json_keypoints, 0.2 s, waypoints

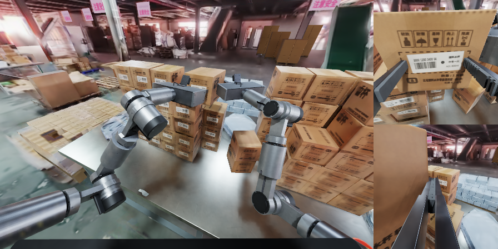R 758 -186 563, 98 19 -5, 19 -98 0, 0. L 653 -45 564, 82 -53 -22, -54 -84 1, 77. Base. Head 0 36. Camera 141 -1 754, 81 0 -58, 0 -100 0
{"right": {"points": [640.0, -208.5, 568.9, 755.7, -175.8, 562.6, 759.5, -195.4, 562.6]}, "left": {"points": [554.9, 18.4, 590.0, 626.9, -86.1, 564.3, 679.5, -4.8, 563.7]}, "base": [0.0, 0.0, 0.000], "head": [0.000, 0.628]}

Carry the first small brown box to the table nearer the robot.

{"right": {"points": [630.6, -213.1, 570.4, 746.8, -182.2, 564.2, 750.4, -201.9, 564.2]}, "left": {"points": [549.9, 15.5, 591.4, 620.1, -90.0, 566.0, 673.8, -10.5, 565.2]}}
